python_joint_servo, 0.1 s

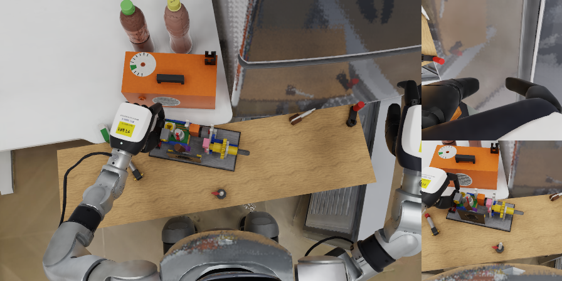R joints 9 -23 -60 -20 -55 -37 16, 318 -363 281, 80 -5 -60, 60 1 80, 36, tips -19 97 190, -19 147 197, -18 100 111, -38 101 108, -57 106 101. L joints -10 55 -49 15 27 -6 35, 364 138 54, 36 -55 -75, 86 -13 50, 0, tips 9 114 181, 11 128 187, 12 102 112, 31 108 109, 49 113 101. Camera 117 22 891, 21 -1 -98, -5 -100 0
right.servo_j([0.156, -0.405, -1.055, -0.345, -0.957, -0.639, 0.273])
right.gripper.move(0.036)
right.move_thumb(-0.019, 0.097, 0.190)
right.move_index(-0.019, 0.147, 0.197)
right.move_middle(-0.018, 0.100, 0.111)
right.move_ring(-0.038, 0.101, 0.108)
right.move_little(-0.057, 0.106, 0.101)
left.servo_j([-0.181, 0.956, -0.848, 0.263, 0.465, -0.106, 0.610])
left.gripper.move(0.000)
left.move_thumb(0.009, 0.114, 0.181)
left.move_index(0.011, 0.128, 0.187)
left.move_middle(0.012, 0.102, 0.112)
left.move_ring(0.031, 0.108, 0.109)
left.move_little(0.049, 0.113, 0.101)

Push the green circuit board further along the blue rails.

right.gripper.move(0.040)
right.move_index(-0.019, 0.146, 0.197)
right.move_ring(-0.038, 0.101, 0.107)
left.servo_j([-0.187, 0.955, -0.850, 0.274, 0.463, -0.128, 0.610])
left.move_thumb(0.009, 0.114, 0.182)
